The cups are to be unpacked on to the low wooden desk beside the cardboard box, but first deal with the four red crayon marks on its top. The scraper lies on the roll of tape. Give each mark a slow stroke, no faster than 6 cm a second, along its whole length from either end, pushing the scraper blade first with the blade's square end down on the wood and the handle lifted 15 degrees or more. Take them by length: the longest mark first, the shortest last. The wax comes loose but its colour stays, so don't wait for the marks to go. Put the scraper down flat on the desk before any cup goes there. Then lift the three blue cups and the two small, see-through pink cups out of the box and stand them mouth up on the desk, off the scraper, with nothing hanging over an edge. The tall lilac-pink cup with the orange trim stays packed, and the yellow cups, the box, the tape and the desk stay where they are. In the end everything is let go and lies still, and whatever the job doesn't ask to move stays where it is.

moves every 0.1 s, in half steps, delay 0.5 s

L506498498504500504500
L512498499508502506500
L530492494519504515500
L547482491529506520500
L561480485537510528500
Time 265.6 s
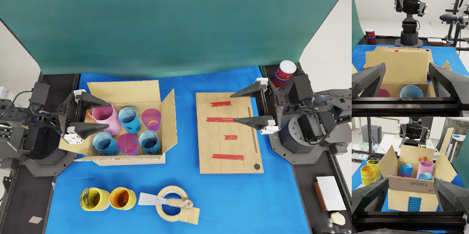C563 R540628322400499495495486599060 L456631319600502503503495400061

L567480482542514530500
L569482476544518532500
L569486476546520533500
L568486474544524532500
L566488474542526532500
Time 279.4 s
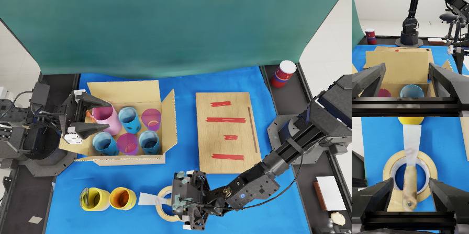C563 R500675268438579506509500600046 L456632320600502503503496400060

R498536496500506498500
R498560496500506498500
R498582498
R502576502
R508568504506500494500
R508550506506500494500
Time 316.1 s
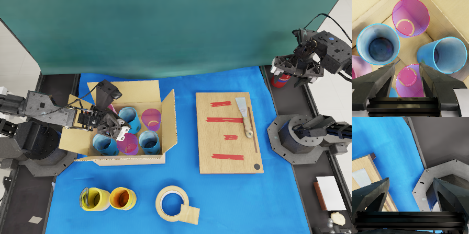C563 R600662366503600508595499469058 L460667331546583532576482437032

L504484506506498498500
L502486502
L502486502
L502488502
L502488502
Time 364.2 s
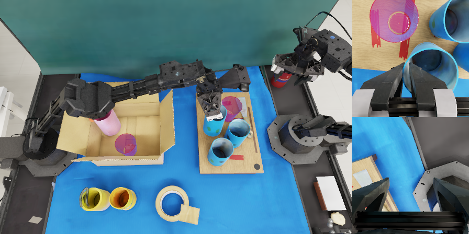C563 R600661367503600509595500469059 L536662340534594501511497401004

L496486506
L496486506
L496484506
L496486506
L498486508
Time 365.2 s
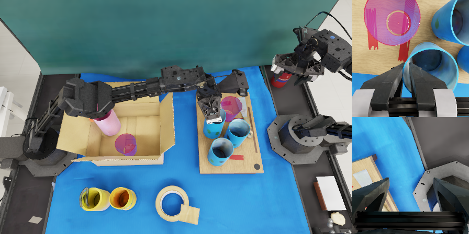C563 R600661367503600509595500469059 L536667340534594501511498401004

L502496500
L502498498
hold
hold
hold
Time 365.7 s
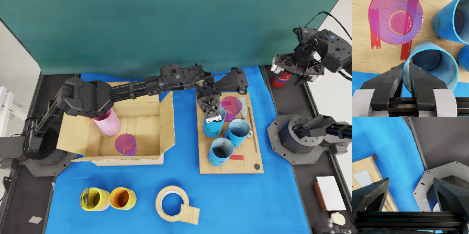C563 R600661367503600509595500469059 L536666341534594502511498401004

L500498496
L502498496
hold
L500498496
hold
hold
L500500498500500500519
L500500500500500500519
L500500500500500500513
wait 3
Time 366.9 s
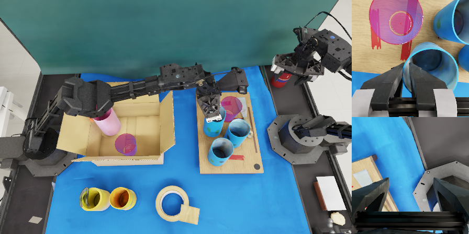C563 R600661367503600509595500469059 L536665341534594502511498401008

hold
L494486498500506500500
L488472499500512498500
L472446496500522498500
L458432496498528496500
L426442492498520498500
L400460489498508502500
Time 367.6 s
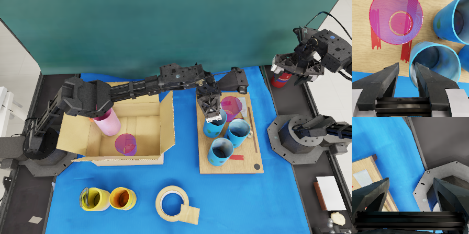C563 R600661367503600509595500469059 L536665341535594502510498401021

L381476477498506502500
L371486473498506502500
L365502471498514502500
L363516470498522500500
L364528468496530500500
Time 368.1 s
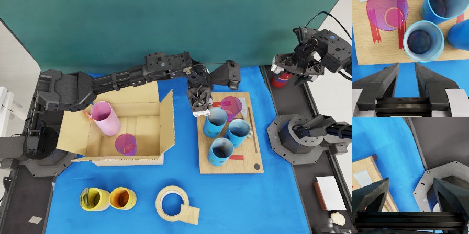C563 R600661367503600509595500469059 L524651338537593497494499400021

L363534472496532500500
L371542475496532502500
L381546475496530502500
L399564478494522504505
L413580481494516506505
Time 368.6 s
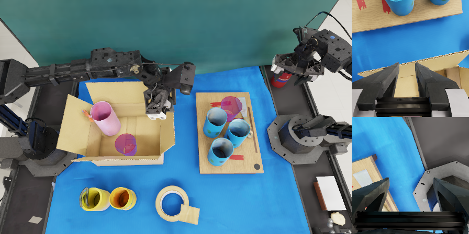C563 R600661367503600509595500469059 L498646331540591492481500402021

L433602486494508508500
L446612491496504508500
L462600494495500510500
L476580495495498510500
L486554497495496510500
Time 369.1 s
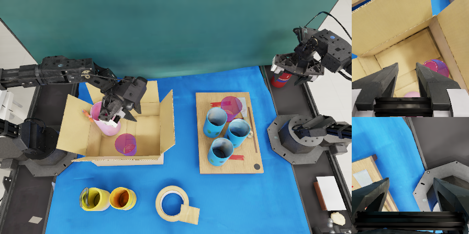C563 R600661367503600509595500469059 L471650325541590483457502410025

L492540500495498510500
L494530500496498508500
L494530498493498510500
L494528500493498510500
L496528502495498510500
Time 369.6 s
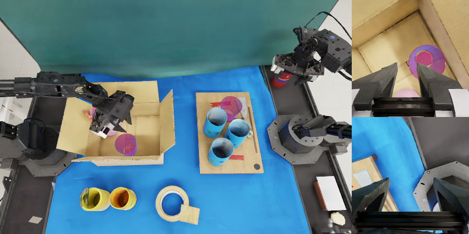C563 R600661367503600509595500469059 L462665323540590481454502411026

L494526500497498510500
L496518498498500506500
L498510500
L500504498
L500502500
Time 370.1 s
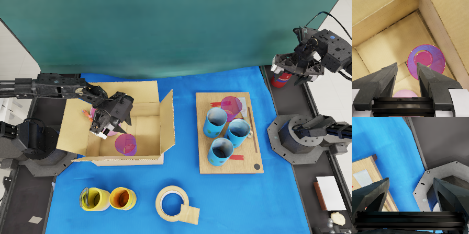C563 R600661367503600509595500469059 L462666323540590481454501411026

hold
hold
L500512500
L500526500
L498546500
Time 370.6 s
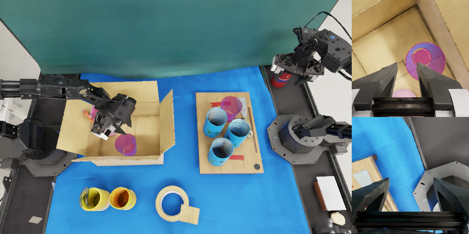C563 R600661367503600509595500469059 L461669322537591480454499411026

L498558502
L498564502
L498562502
L498552500
L500544500
L500530500
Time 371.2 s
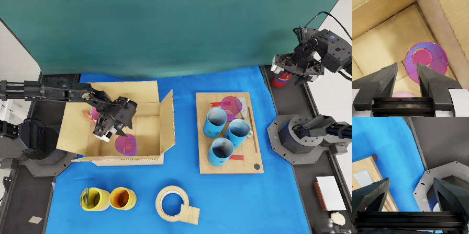C563 R600661367503600509595500469059 L461674322537591479454499411026

L500520500
L500510500
hold
L498502500500500502474
L496500498500500502474
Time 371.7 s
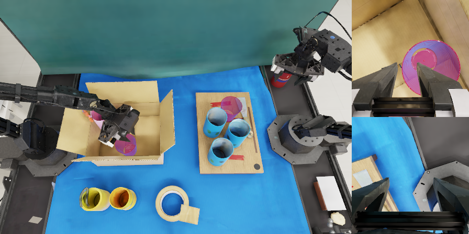C563 R600661367503600509595500469059 L461687322537590479454499411026

L498500500500500502487
hold
hold
hold
L500484500
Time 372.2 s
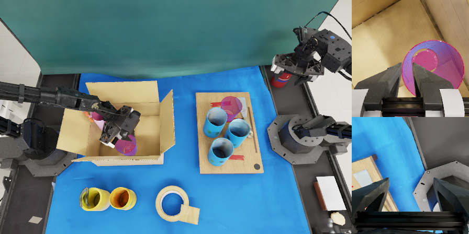C563 R600661367503600509595500469059 L461688322537591479454498411002

L502466502
L502434500
L508404502
L510378503502500494499
L510366503502500494499
L510370503502500494499
L508380502
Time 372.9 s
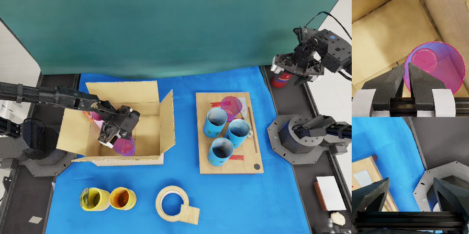C563 R600661367503600509595500469059 L459685322534592479454496411002

L508410502
L508434502
L508458502
L508472502500500494499
L508480500
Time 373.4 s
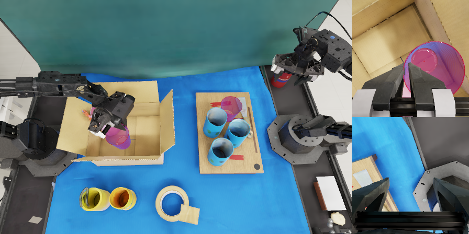C563 R600661367503600509595500469059 L460663322535591479455497411002

L508480502500498494499
L508480502502500494499
L508480500
L506486500
L504490502
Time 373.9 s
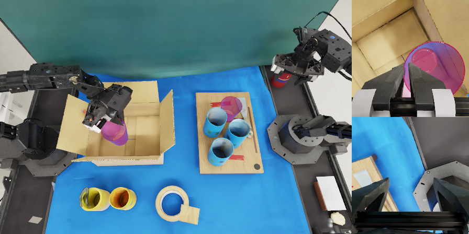C563 R600661367503600509595500469059 L460655322534591479454497411002

hold
hold
hold
hold
hold
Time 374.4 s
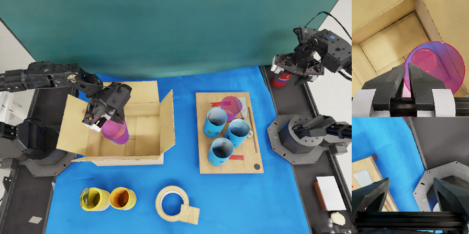C563 R600661367503600509595500469059 L461653322536591479454498411002

L508494504498494500499
L518486509500490500499
L541470524500480500499
L562460537500472502499
L583442551500464502499
L595434561500458502499
L603432566502456500499
L604438570502456502499
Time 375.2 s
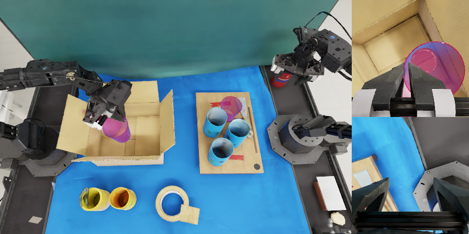C563 R600661367503600509595500469059 L464649324539590482460499408002

L610456574502456500499
L614474576502456502499
L616492578502458500499
L616506578502462500499
L604532574502470500499
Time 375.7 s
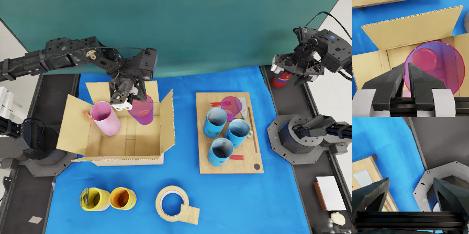C563 R600661367503600509595500469059 L482636336542590493489498401002

L596556567504478500499
L583580563504488500499
L575594558
L569602556
L567600554
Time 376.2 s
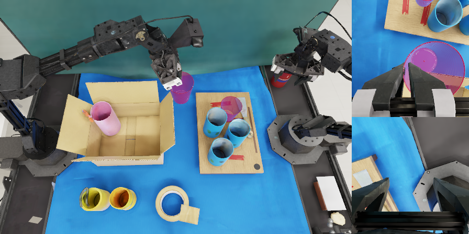C563 R600661367503600509595500469059 L508633351542591506522497402002

L554588541
L541576528
L525554515
L516538509
L506524506
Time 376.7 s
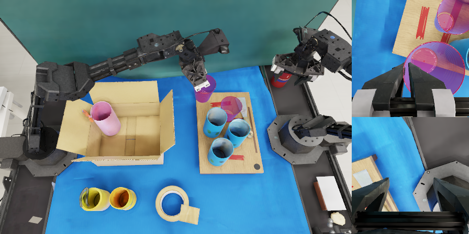C563 R600661367503600509595500469059 L526655364539591510529498404002

L500520502
L498510500
hold
L496500502
L496498502
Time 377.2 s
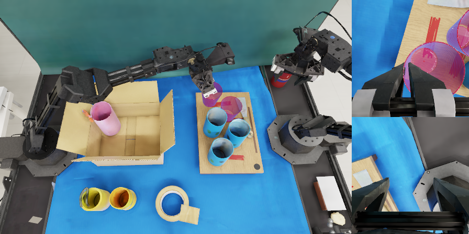C563 R600661367503600509595500469059 L534671368541591511530498405002

L496498502
L498494502
L500490502
L500490502
L500490502
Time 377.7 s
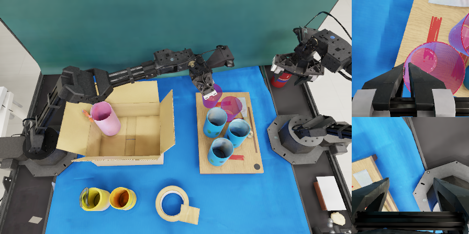C563 R600661367503600509595500469059 L534673368541591511530498405002

L500490502
L500492500
L500490500
L500492500
L500488502
L500492502
L500496502
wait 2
L500500502500500500521
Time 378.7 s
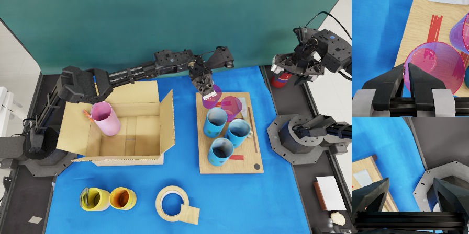C563 R600661367503600509595500469059 L534674368540591511529498404002

L500498500500500500521
L500498498500502500514
hold
hold
hold
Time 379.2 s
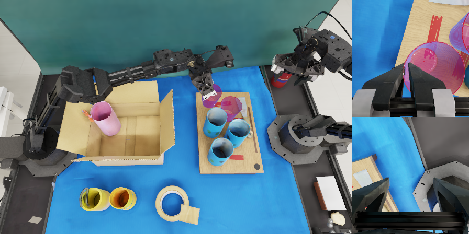C563 R600661367503600509595500469059 L534673368541591511529498404005

hold
L496486500
L492472498
L478444501
L468424498
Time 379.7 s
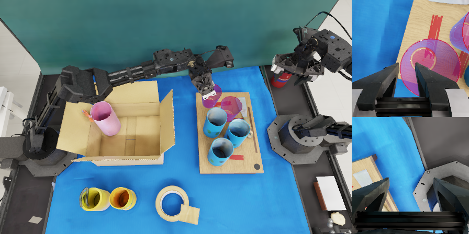C563 R600661367503600509595500469059 L533673368540591511528499404021

L446418493
L429430488
L411436479
L401440477
L397450476500498502507
L397464476498498502507
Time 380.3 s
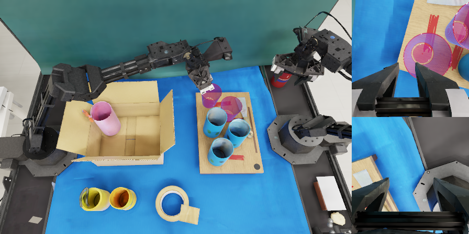C563 R600661367503600509595500469059 L530662368541590511528499404021

L397480476498500504518
L395492476498500504514
L399502476498500506521
L405508479498500506515
L431516482498500506513
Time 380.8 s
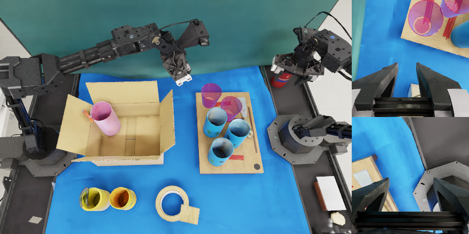C563 R600661367503600509595500469059 L509644363543590512529499404026

L453522489498500506506
L476526495498500506500
L494530498496500506500
L502530502496500508500
L502530502496500508500
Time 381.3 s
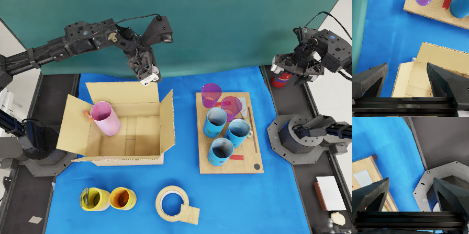C563 R600661367503600509595500469059 L486636358544589512529499404058

L504532502498500508500
L504532502498500508500
L504528502498500506500
L504522502
L502514500
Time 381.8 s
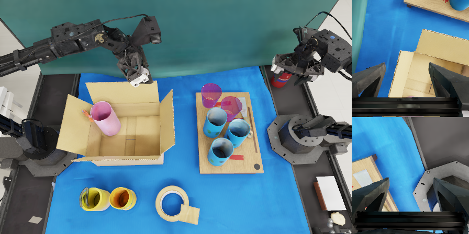C563 R600661367503600509595500469059 L482636357544589512529499404060

L502508500
hold
hold
hold
hold
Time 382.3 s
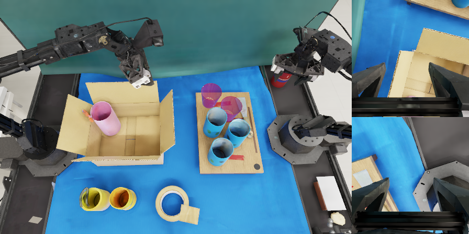C563 R600661367503600509595500469059 L483639357542590511529498404060

hold
hold
hold
hold
hold
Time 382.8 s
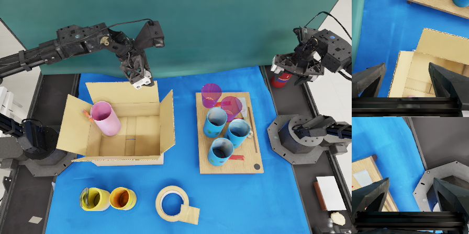C563 R600661367503600509595500469059 L483640357542590511529498404060

hold
hold
hold
hold
hold
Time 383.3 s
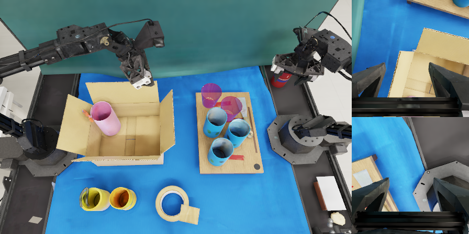C563 R600661367503600509595500469059 L483640357542590511529498404060

done
